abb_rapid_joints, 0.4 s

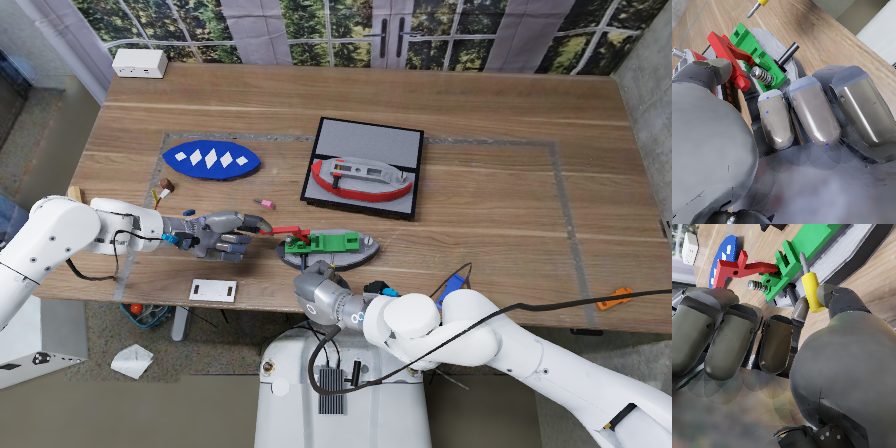R joints -45 -47 -45 -144 -103 48 31, 356 14 103, 78 -14 -61, -18 -98 0, 10, tips -61 -154 223, -61 -173 224, -31 -144 132, -12 -150 119, 3 -158 114. L joints 34 67 33 -105 -90 57 -4, 445 132 142, -14 -99 -1, -2 1 -100, 8, tips -61 156 217, -61 172 218, -29 146 128, -12 151 120, 5 160 111. Camera 121 -9 855, 42 1 -91, 0 -100 -2
T_ROB_R: MoveAbsJ [-45.5,-47.5,-44.7,-144.2,-102.8,47.8,31.0], vmax, fine, tool0;
T_ROB_R: g_MoveTo 10.2;
T_ROB_R: Set_thumb [-61.2,-153.6,223.3];
T_ROB_R: Set_index [-61.0,-173.4,224.1];
T_ROB_R: Set_middle [-31.1,-144.4,131.7];
T_ROB_R: Set_ring [-12.2,-150.1,119.5];
T_ROB_R: Set_little [2.7,-158.0,114.4];
T_ROB_L: MoveAbsJ [34.2,67.3,33.4,-105.0,-90.1,57.1,-3.8], vmax, fine, tool0;
T_ROB_L: g_MoveTo 7.6;
T_ROB_L: Set_thumb [-60.6,155.6,216.8];
T_ROB_L: Set_index [-60.7,171.7,218.0];
T_ROB_L: Set_middle [-29.2,145.9,128.5];
T_ROB_L: Set_ring [-11.6,151.3,120.4];
T_ROB_L: Set_little [4.6,160.3,111.3];

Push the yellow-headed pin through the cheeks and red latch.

T_ROB_R: g_MoveTo 0.0;
T_ROB_R: Set_ring [-12.2,-150.1,119.6];
T_ROB_L: MoveAbsJ [36.4,65.9,35.5,-100.8,-84.3,51.8,-12.3], vmax, fine, tool0;
T_ROB_L: g_MoveTo 0.0;
T_ROB_L: Set_thumb [-60.9,155.2,217.1];
T_ROB_L: Set_index [-60.6,171.6,217.9];
T_ROB_L: Set_ring [-11.5,151.3,120.5];
